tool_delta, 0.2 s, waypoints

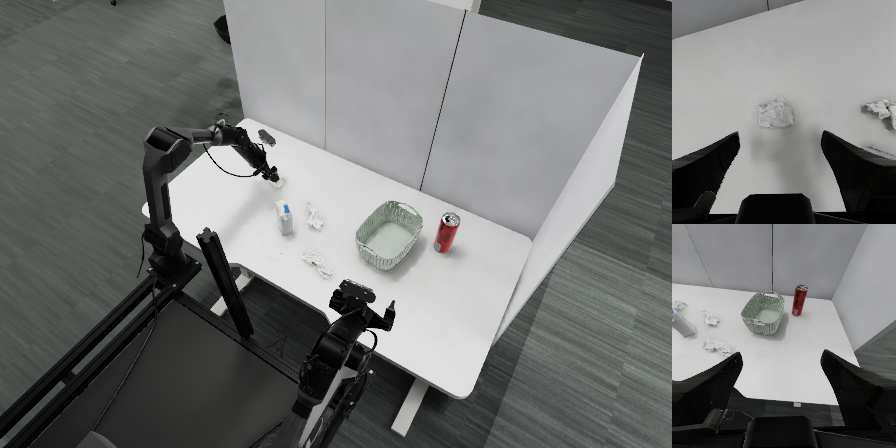R 81 908 478, 42 47 78, 90 -7 -43, 100. L -240 1059 1050, 31 92 25, 63 -1 -78, 100. Camera 1149, 0 79 61, 100 0 0

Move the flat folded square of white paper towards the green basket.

L512494510500502500500
